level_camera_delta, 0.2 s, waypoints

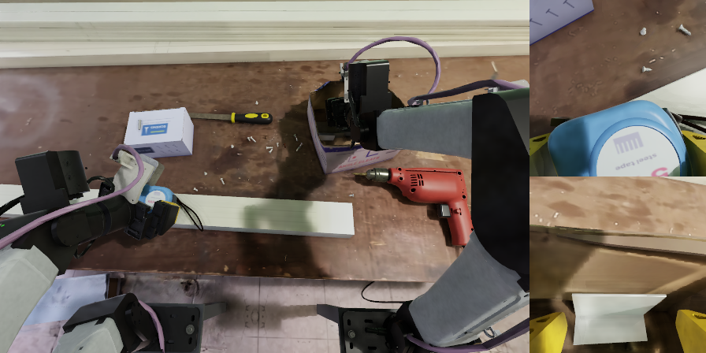R 197 507 411, 15 66 74, 97 -23 0, 71. L -229 485 169, 26 83 50, 90 -1 -44, 73. Camera 552, -2 91 41, 100 3 0

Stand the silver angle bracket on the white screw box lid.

R497511502498499500501 L501500500500500500495
